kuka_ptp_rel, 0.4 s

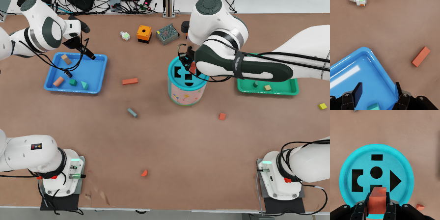R joints 21 3 27 -115 -8 123 53, 400 -101 279, 13 -1 -99, 1 -100 1, 29. L joints 8 2 -16 -134 -20 142 45, 530 420 179, 9 -24 -96, -62 -77 13, 63. Camera -98 3 1024, 36 2 -93, 1 -100 -2

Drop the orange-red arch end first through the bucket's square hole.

R: PTP_REL {A1 0.39, A2 1.15, A3 0.05, A4 -0.39, A5 -0.85, A6 1.34, A7 1.02}
R: GRIP(0.0)
L: PTP_REL {A1 3.61, A2 2.26, A3 2.76, A4 0.34, A5 -4.94, A6 1.48, A7 15.21}
L: GRIP(62.1)
